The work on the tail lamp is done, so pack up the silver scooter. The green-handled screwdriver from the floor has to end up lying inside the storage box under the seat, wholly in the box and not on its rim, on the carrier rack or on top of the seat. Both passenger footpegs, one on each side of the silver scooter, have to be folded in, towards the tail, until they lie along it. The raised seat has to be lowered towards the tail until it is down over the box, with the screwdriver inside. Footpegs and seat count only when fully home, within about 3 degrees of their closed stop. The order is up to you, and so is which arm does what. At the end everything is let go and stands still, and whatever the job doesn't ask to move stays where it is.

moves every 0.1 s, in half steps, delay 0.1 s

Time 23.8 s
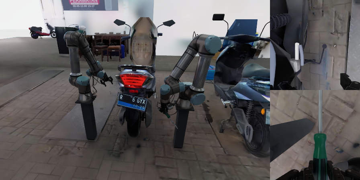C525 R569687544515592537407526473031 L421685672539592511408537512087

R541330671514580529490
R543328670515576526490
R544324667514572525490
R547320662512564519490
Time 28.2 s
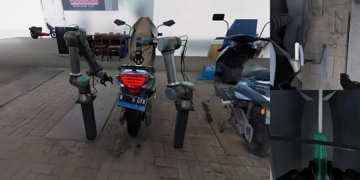C525 R510626684499600495401500513031 L421685672539592511408537512087

R500598500
R500638500
R500666500
R500676500
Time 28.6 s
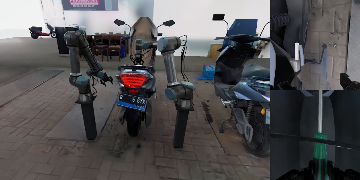C525 R510639685499600495401500513031 L421685672539592511408537512087

R501678497
R501656497
R501636497
R501606497
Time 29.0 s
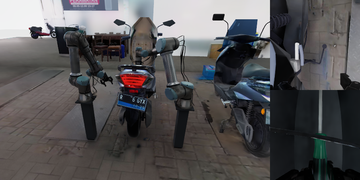C525 R510657685499600495401500513031 L421685672539592511408537512087

R502582499
R500558500
R500540500
R500524500
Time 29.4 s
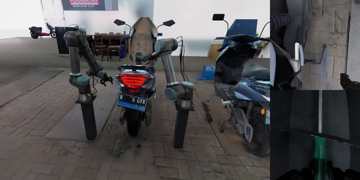C525 R510669684499600495401500513031 L421685672539592511408537512087

R500514500
R500508500
hold
hold
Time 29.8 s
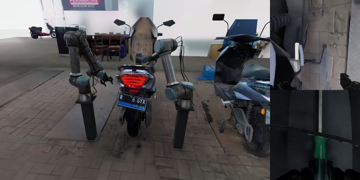C525 R510670684499600495401500513031 L421685672539592511408537512087

hold
hold
hold
R500498500500500500540
R500498500500500500540
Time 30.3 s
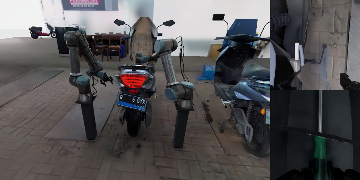C525 R510671684499600495401500513031 L421685672539592511408537512087

R500488500500500500540
R500478500500500500540
R501454502500502500540
R499432503502504499534
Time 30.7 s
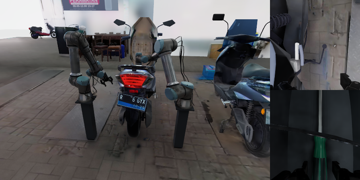C525 R510670684499600495401500513068 L421685672539592511408537512087

R502400510501512502519
R502372516501522504516
R511346532498536507509
R518326547495550510500
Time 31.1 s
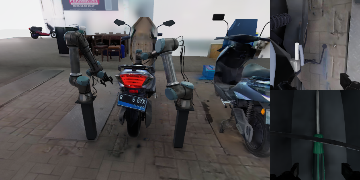C525 R510658685498600495402499518087 L421685672539592511408537512087

R536318570491564516500
R552314587487576522500
R577322603481584529500
R597332616477588535500
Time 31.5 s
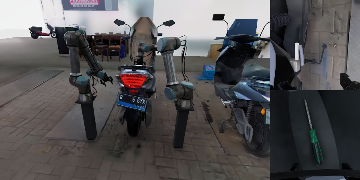C525 R513639692491599493409495540087 L421685672539592511408537512087

R621348622475590540500
R640360627473590545500
R657372625474590549500
R669382625473590551500
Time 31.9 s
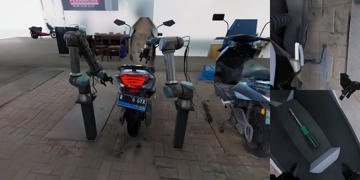C525 R526621707472595489431488571087 L421685672539592511408537512087

R677388622475588551500
R683392621476588553500
R682394624476584553500
R680394629474584553500
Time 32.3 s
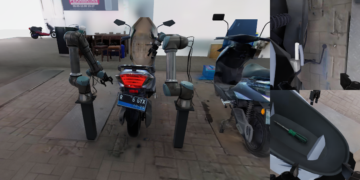C525 R550606723447584495469486594087 L421685672539592511408537512087

R665396641474580555500
R654398652474576555500
R627398669475570557500
R606400682476566559500
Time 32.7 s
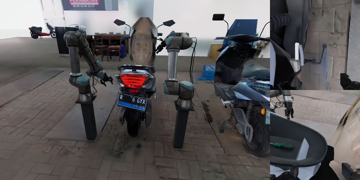C525 R569594740429570507504494600087 L421685672539592511408537512087

R573406686480558557500
R548414687481550555500
R525426667485540549500
R509438647486532542500
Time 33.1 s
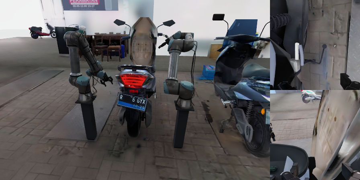C525 R577583763418553520528506596087 L421685672539592511408537512087

R500454614491522532500
R493466587492516524500
R493480554495510515500
R494488533497506510500
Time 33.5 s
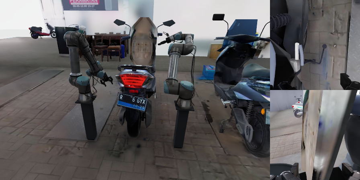C525 R577578776414543526535514593087 L421685672539592511408537512087

R496494517
R498496507
R500498504
hold
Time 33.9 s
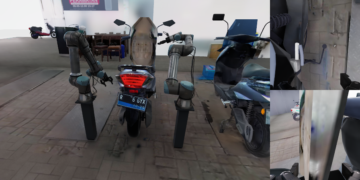C525 R576577778413542527536515592087 L421685672539592511408537512087

hold
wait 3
R494504500
R487506505
R472516511
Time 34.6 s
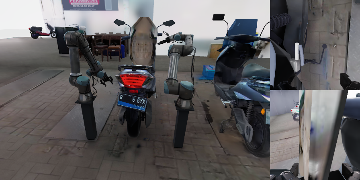C525 R576577778413541527536515592087 L421685672539592511408537512087

R457524517
R448530521497500499500
R440534523
R443534520
